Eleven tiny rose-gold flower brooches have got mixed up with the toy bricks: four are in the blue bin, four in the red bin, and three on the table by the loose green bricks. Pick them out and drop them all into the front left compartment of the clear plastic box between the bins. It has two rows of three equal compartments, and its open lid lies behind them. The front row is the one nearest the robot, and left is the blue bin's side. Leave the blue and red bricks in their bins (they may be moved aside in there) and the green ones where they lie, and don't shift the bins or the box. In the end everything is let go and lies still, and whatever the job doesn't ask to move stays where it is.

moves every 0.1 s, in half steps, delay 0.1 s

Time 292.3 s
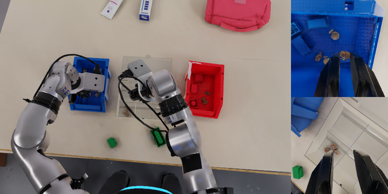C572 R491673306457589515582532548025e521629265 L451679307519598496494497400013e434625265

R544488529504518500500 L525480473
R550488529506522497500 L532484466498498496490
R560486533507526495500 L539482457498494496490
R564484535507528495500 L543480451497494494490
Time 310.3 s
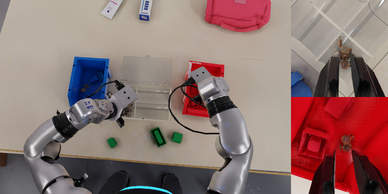C572 R549684303505599510590491543021e546627262 L484684298541586530557501418014e434640262

R511492507504506498500 L498500500500500500505
R511492507504506498500
R511492507504504500500
R509492507
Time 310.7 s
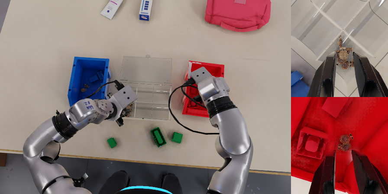C572 R549684303506599510590490543021e546627262 L483684298541586530557501418022e434640262

R507492505
R506494503
R502496502
R502498502
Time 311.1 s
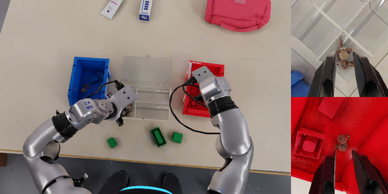C572 R550683304505599511590490542021e545627262 L483684298540586530557501418022e434640262

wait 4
R499512510500500500507 L493484509500494502500
R500524520500500500507 L486468518500488502500
R504528518 L471452529500478504500
R515522508 L460446535498472504500
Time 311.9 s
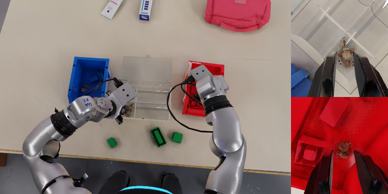C572 R549686306504599512590491542027e542628263 L482680300538587532560503420022e434638263

R514518498 L461454529498476504500
R506516495 L453458528498472504500e490460501
R502512496 L445460530498468504500e490458499
R502512496 L451468526496470502500
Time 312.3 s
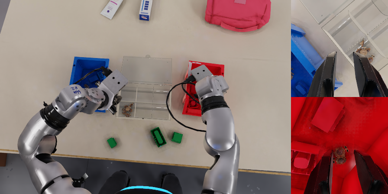C572 R550688307505599513591490541027e539630264 L475671307530587539572506431022e433632264

R502510496 L446484522494468505500
R502508496 L433488526495464507500
R502506496 L448494520496472504500
R502506496498500498481 L450506520497470506500
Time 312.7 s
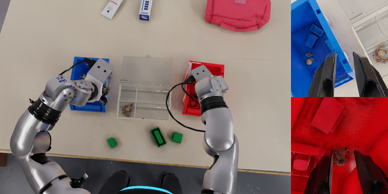C572 R550688307505599513591490541027e539631264 L465667311519588543584508446022e432628264

R502506496498500498481 L444518523497464508500
R504504496498500498490 L441538527497456508500
R502504496498500498491 L449556526497456508500
R502504496498500498491 L454566517497460508500
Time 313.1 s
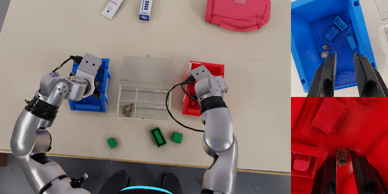C572 R550688307505599512590490541018e539631264 L456671316505589545593512465022e433629264

R502504496 L457558513497464508500
R502504498 L465544510499472506500
R500496498 L469534508499478506500
R502490498 L468528504499482506500
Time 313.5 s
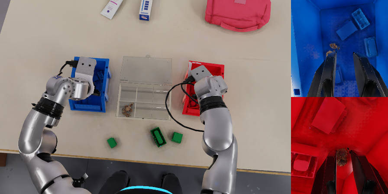C572 R550688307505599512590490542018e538631264 L450680318494590543598514484022e434633264

R500486498 L470524501499486506500e506528497
R498486502 L480516500500490504500e508528497
R495480507 L488506501500494502500
R495476507 L489494505
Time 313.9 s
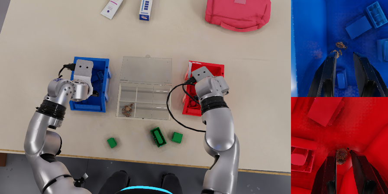C572 R551688305507599510591489541018e539630264 L447684318490590542598516491022e435637264

R493474507 L494500501
R493474507
R493474509
R495476507
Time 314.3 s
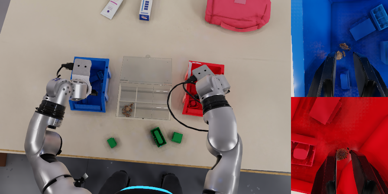C572 R551685306507599510591489541018e540629264 L446684318489590542598516492022e435637264

R495482507
R495486507
R493490507
R493490507
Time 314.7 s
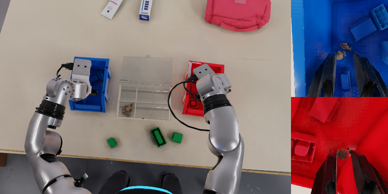C572 R551684305508599510591489541018e541628264 L445684318488590542598517492022e435637264

R493490507
R493490507
R497492506
R496496504
R498498502
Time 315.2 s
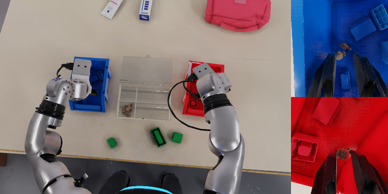C572 R551683306506599511591490541018e541627264 L446684318488590542598517492022e435637264

hold
hold
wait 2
R491492495498498504490 L500514504
R483486490497494506490 L499528510
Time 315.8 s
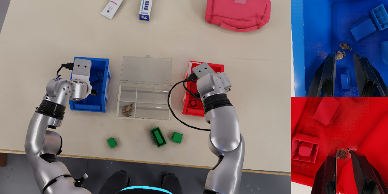C572 R550682306506599511591490541018e542627264 L446684318488590542598517492022e435638264

R463472474493488513490 L497534510
R447464462490482519490 L495530509
R454472467492486517490 L495518507
R446478464492482517490 L494512503
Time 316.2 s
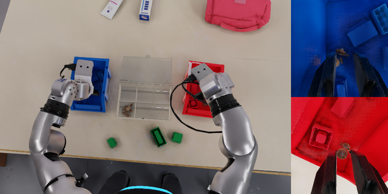C572 R546677302499600508589497546018e547623262 L446689320489590542598516492022e437639265

R439478459492482519490 L496508502
R436474455490480521490 L498506500
R424482467492480521490 L498506500
R417490477494482521490 L498506498
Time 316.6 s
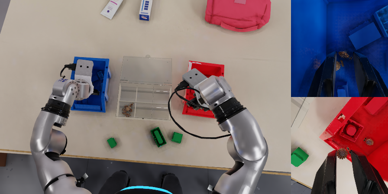C572 R537673296488599503583508555018e550621260 L446689321489590542598516492022e438639265

R412492484496484521490e481494510 L498506496
R413500492498488518490e469496514 L500506496498500502486
R412506502500492514490 L500506496498500502486
R413510510500494514490 L502506496498502502491
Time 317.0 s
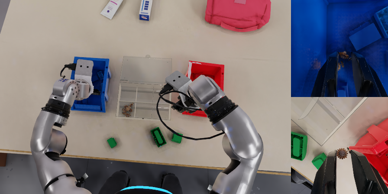C572 R523672294479598500576516563018e547620262 L446690321488590542598516492017e438639265

R415508516501498512490 L502504496498502500492
R417508518505500511490 L502504496498500500492
R415508518505500511490 L500504496
R417510516505500511490e447504508 L500504496
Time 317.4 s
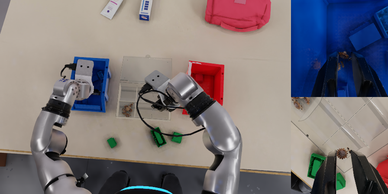C572 R508675296474597501573518566018e537622265 L446690321488590543598517492017e438639265

R419516511505502509490 L500504496
R425518513507502507490 L500504498
R450514506505502506490 L500504498
R460514507505502506490 L500498496
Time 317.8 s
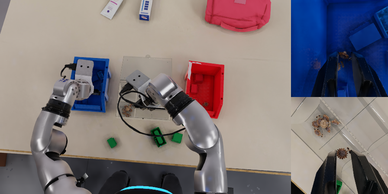C572 R495677298471595505572519567018e527624266 L446690321488590543598517492017e438639265

R460514505503502506490 L499492494
R456518501503502506490 L499490494
R466516500 L500486496
R476514501 L500486500
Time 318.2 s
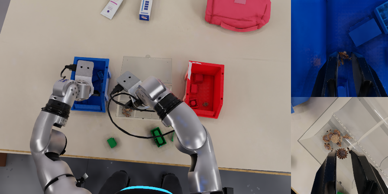C572 R488679299469595508572518567018e521625265 L446690319487590541598517492017e437639265

R480514498500502504490 L498480502
R484512498 L498474504
R486512498 L499468506
R483512496 L501468506506500499490
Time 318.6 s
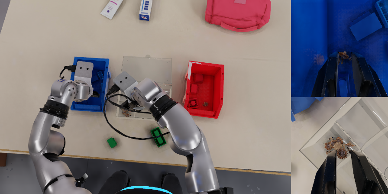C572 R485681300468594510572517567018e519626265 L445688318487591539598518491017e436639265

R485512496500500504490 L501468506506500499490
R490510499 L501470508506500497490
R492508497500500502514 L501476508506500497490
R489506493498500502505 L501480510506498497490e500502500
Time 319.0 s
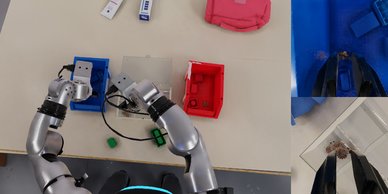C572 R483682300468594511572517567019e518627265 L445686317487591539598518491017e436638264

R495504494 L501480512508498497490
R493504495 L499484512506498499490
R495504493 L495484513506498501490
R495504493 L497488510
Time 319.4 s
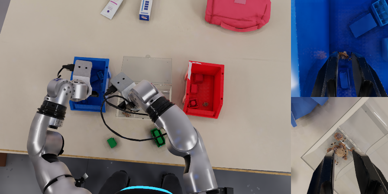C572 R483682300468594512573516567023e517627265 L446685317488591540598517491017e436639264

R495504494 L498494504
R498502496 L500496504
hold
hold
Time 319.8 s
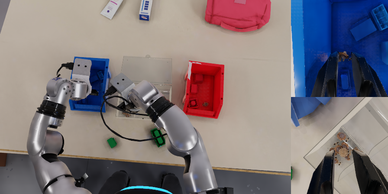C572 R482683299467594511572518567023e518628265 L445684318488590541598517492017e436638264

hold
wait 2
R506488503500506498500 L505494493504502498490
R513478507500514498500 L509490489507502495490
R526464515501524494500 L522482477515504488490
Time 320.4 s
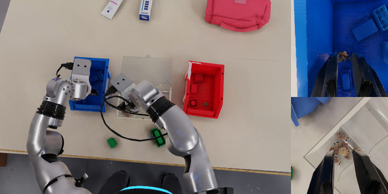C572 R483682299468594511574518565023e518628265 L445683318487590542598518492017e435639263

R533454520501532494500 L525474473520506486490
R545454525501538494500 L532466466530508480490
R556458528503542494500 L538462459534512480490e466540433
R564466529503540494500 L541458453536512480490e469542427
